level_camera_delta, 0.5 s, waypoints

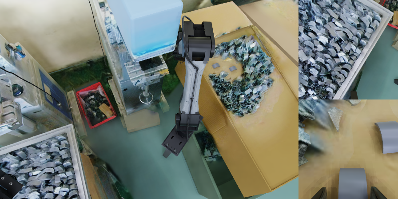R 292 864 596, 77 59 22, 28 -1 -96, 36. L -366 512 -34, -35 90 27, 60 0 80, 98. Camera 808, 1 92 39, 100 -1 0

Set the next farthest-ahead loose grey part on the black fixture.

R504498495500502498472 L500500500500500500500
